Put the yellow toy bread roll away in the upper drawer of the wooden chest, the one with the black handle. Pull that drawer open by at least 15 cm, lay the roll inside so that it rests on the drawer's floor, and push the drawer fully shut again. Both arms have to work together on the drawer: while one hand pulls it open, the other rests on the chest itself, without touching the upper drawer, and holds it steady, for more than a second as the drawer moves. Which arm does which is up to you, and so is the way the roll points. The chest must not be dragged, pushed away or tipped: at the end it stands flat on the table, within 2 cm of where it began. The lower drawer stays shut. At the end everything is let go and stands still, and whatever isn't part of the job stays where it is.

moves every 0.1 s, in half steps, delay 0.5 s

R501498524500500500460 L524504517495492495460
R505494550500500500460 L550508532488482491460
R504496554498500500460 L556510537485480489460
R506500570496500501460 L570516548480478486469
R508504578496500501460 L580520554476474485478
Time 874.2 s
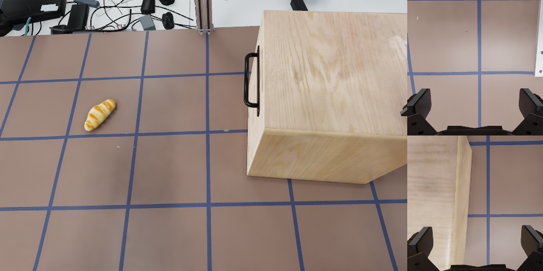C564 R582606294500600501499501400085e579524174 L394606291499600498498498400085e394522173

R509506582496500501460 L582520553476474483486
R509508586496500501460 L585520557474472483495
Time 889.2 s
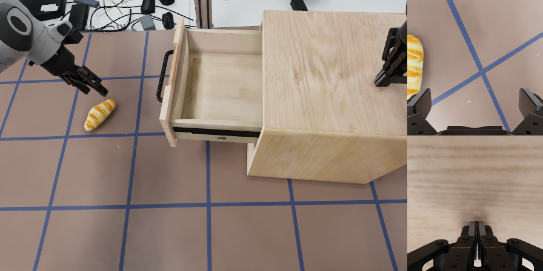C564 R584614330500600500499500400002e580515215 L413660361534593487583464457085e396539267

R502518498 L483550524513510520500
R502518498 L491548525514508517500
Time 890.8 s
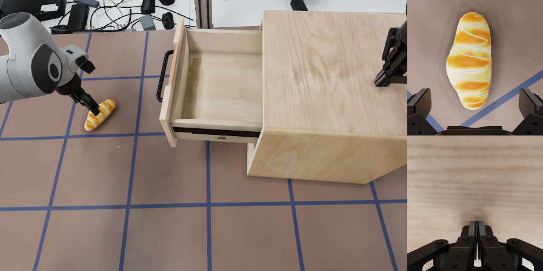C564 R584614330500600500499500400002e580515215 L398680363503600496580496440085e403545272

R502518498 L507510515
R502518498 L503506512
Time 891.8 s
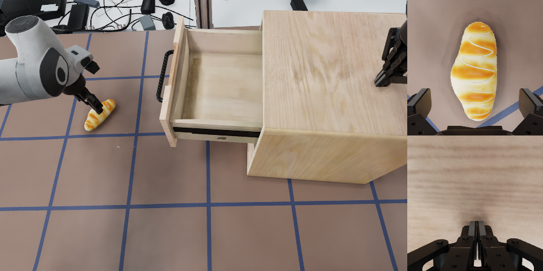C564 R584614330500600500499500400002e580515215 L399682366500600500581500441085e405547273

R502518498 L506578509500502500500
R502518498 L507592513
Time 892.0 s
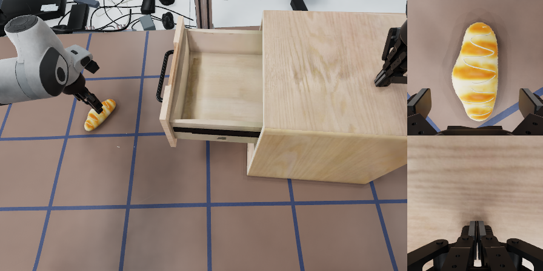C564 R584614330500600500499500400002e580515215 L399682366500600500581500441085e405547273

R502518498 L509582512
R502518498 L507564513
R502518498 L507538513501500496460
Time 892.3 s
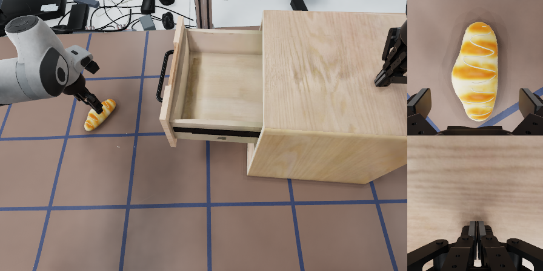C564 R584614330500600500499500400002e580515215 L399684365500600500581500441085e405549274

R502518498 L505516513503500493460
R502518498 L505502511503500493460
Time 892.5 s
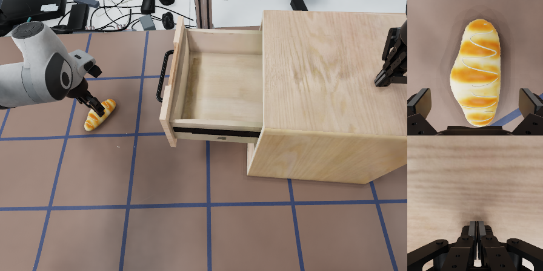C564 R584614330500600500499500400002e580515215 L399690365499600499580501440085e406552276

R502518498 L504498509503500493460
R502518498 L506498507501500496460
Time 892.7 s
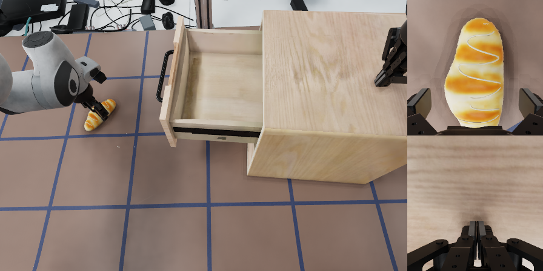C564 R584614330500600500499500400002e580515215 L399696365498600499580501440085e406556279

R502518498 L505502505501500496460
R502518498 L505480503501500496460
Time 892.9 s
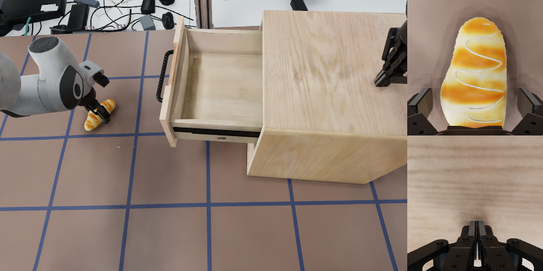C564 R584614330500600500499500400002e580515215 L399698366498600499580501440069e406558280

R502518498 L506454501501502496460
R502518498 L524416497502498498460
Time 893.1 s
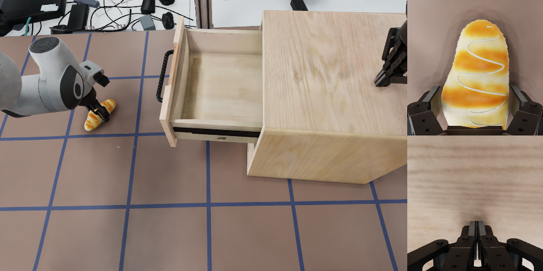C564 R584614330500600500499500400002e580515215 L399698366499600499580501441056e406558280

R502518498 L540382489500494498490
R502518498 L564360475498488498490
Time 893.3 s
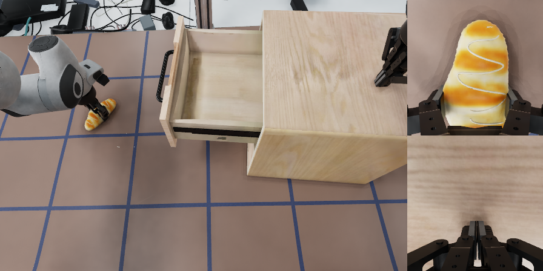C564 R584614330500600500499500400002e580515215 L399698367499600500581500441050e406558280

R502518498 L579352459496484499490
R502518498 L585354448494480501490
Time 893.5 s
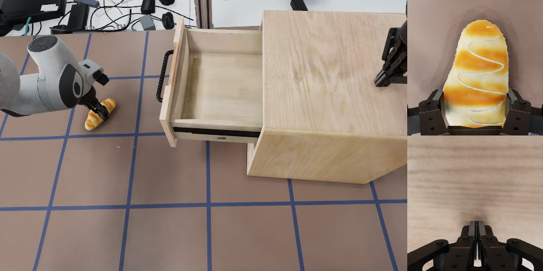C564 R584614330500600500499500400002e580515215 L399697367499600500581501441050e405557280

R502518498 L583358442492480502490
R502518498 L576364439493480504490
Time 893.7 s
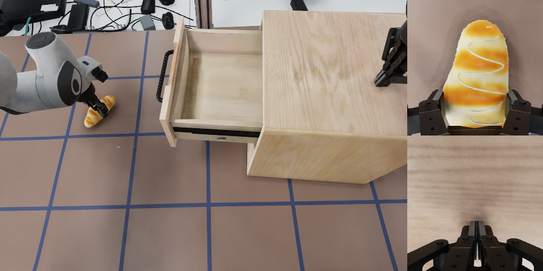C564 R584614330500600500499500400002e580515215 L401692370500600502581501441050e406555278

R502518498 L571368443493478504490
R502518498 L569370443493478506490
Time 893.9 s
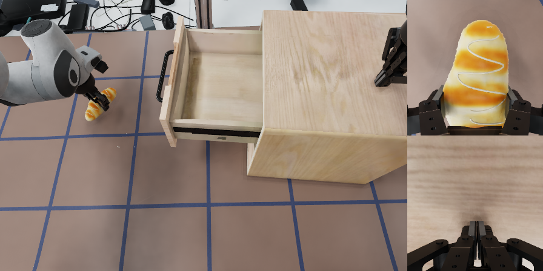C564 R584614330500600500499500400002e580515215 L407682371502600503583500444050e407550275

R502518498 L567370444493478506490
R502518498 L568372446495478505490
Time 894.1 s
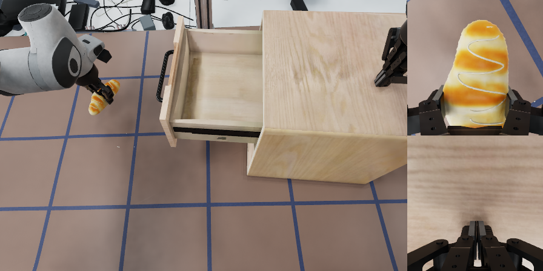C564 R584614330500600500499500400002e580515215 L414672369503600503586499448050e410544270

R502518498 L568372448495478503490
R502518498 L541408456495484503490
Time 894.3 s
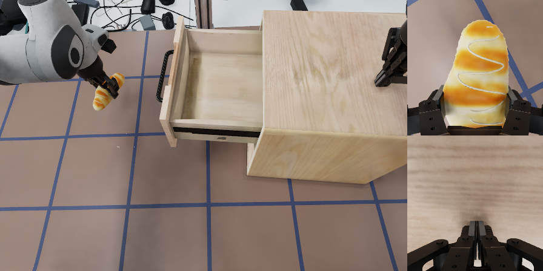C564 R584614330500600500499500400002e580515215 L421663368503600503588499452050e411540265

R502518498 L514442464495490505490
R502518498 L491474471493494506490
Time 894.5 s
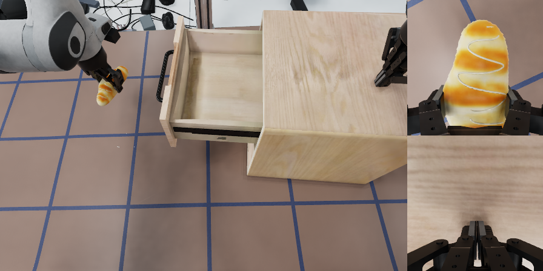C564 R584614330500600500499500400002e580515215 L428654366502600502590499457050e412536261

R502518498 L480492476494496508490
R502518498 L481498478494498508490
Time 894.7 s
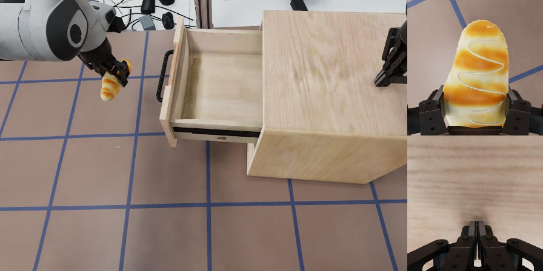C564 R584614330500600500499500400002e580515215 L434645364503600503592498462050e413532256

R502518498 L485498479495498505490
R502518498 L492496481497498505490
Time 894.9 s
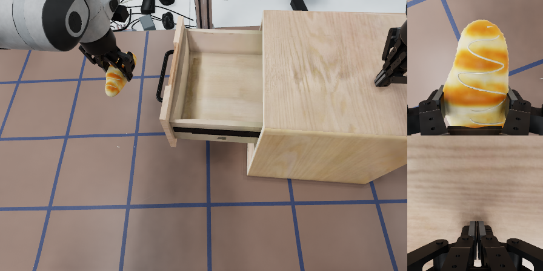C564 R584614330500600500499500400002e580515215 L439639363504600503593498464050e413530253

R502518498 L496494484
R502518498 L499494488
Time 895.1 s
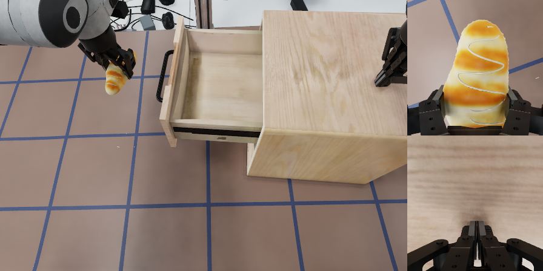C564 R584614330500600500499500400002e580515215 L438638362503600503594498465050e412530253

R502518498 L500494490
R502518498 L499494494
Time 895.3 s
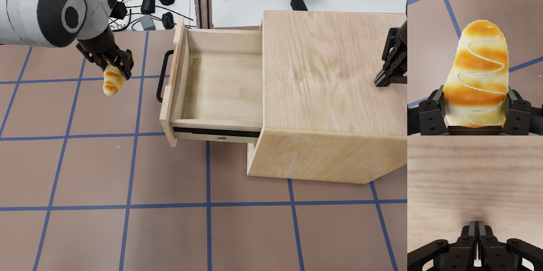C564 R584614330500600500499500400002e580515215 L437639362502600501594499465050e412530253

R502518498 L497498497
R502518498
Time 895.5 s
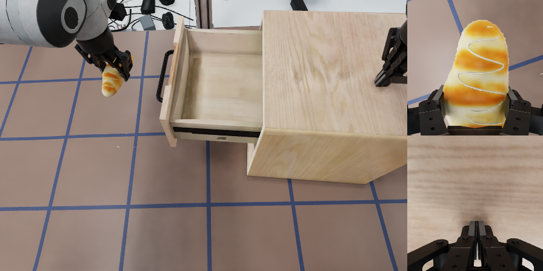C564 R584614330500600500499500400002e580515215 L436639361500600501594500466050e413530252

R502518498
R502518498
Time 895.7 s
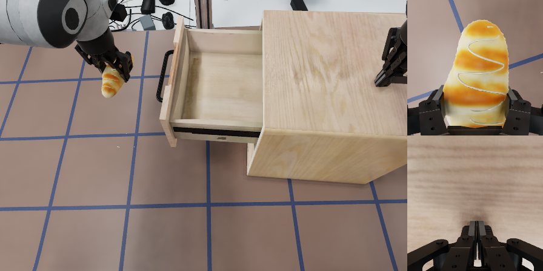C564 R584614330500600500499500400002e580515215 L436638360500600500594500466050e413529252

R502518498 L503502503
R502518498 L503502503
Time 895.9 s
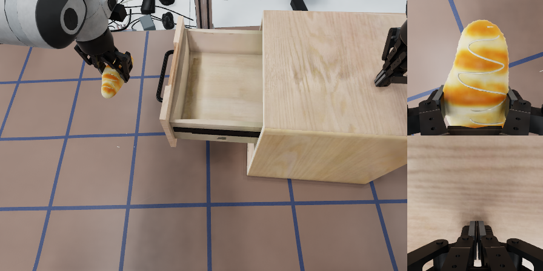C564 R584614330500600500499500400002e580515215 L436638359500600501594500466050e412529251

R502518498 L503500503
R502518498 L503500503
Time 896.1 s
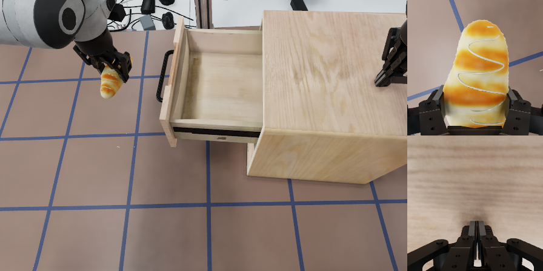C564 R584614330500600500499500400002e580515215 L436638359500600500594500466050e412529251

R502518498 L501500504
R502518498 L503500503
R502518498 L523476501500498500490
R502518498 L542450496500496500490
R502518498 L570418490500492500490
R502518498 L589396484498488500490
R502518498 L602388481498486500490
R502518498 L608392479498486500490
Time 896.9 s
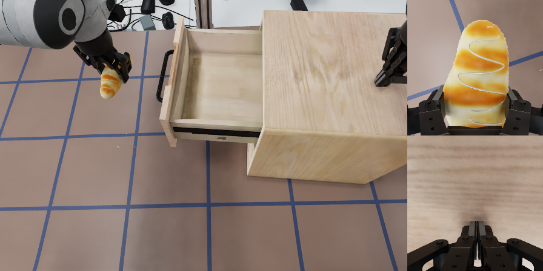C564 R584614330500600500499500400002e580515215 L436638359500600500594500466050e412529251

R502518498 L603414483498486500490
R502518498 L593436487498488500490
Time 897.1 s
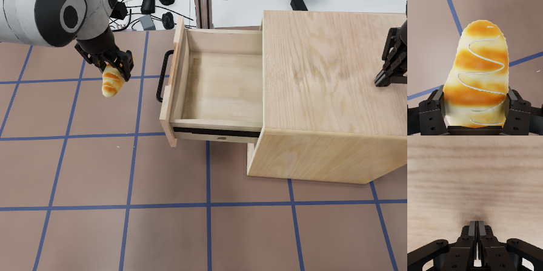C564 R584614330500600500499500400002e580515215 L442632359500600501595500468050e413528249

R502518498 L586452489496488501490
R502518498 L584466491497490503490
